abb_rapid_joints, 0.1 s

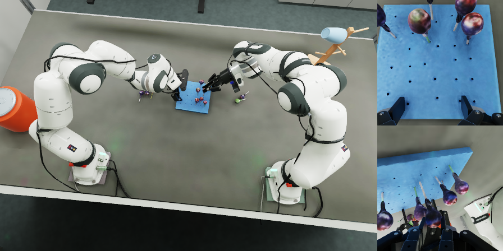R joints 37 33 -10 -112 79 113 66, 430 -60 106, -35 79 -51, -91 -16 39, 24. L joints -25 32 -20 -123 -26 166 76, 430 75 18, -1 -37 -93, -100 4 0, 85. Camera -200 -5 1206, 34 2 -94, 9 -100 2
T_ROB_R: MoveAbsJ [36.6,32.8,-10.2,-112.3,79.0,112.9,65.9], vmax, fine, tool0;
T_ROB_R: g_MoveTo 24.1;
T_ROB_L: MoveAbsJ [-24.7,32.0,-19.8,-123.0,-25.6,165.8,76.3], vmax, fine, tool0;
T_ROB_L: g_MoveTo 84.6;

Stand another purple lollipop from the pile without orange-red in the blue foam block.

T_ROB_R: MoveAbsJ [37.3,32.1,-10.6,-112.7,77.6,113.3,67.6], vmax, fine, tool0;
T_ROB_R: g_MoveTo 0.1;
T_ROB_L: MoveAbsJ [-24.8,33.2,-19.7,-122.6,-25.4,166.4,76.7], vmax, fine, tool0;
T_ROB_L: g_MoveTo 84.5;
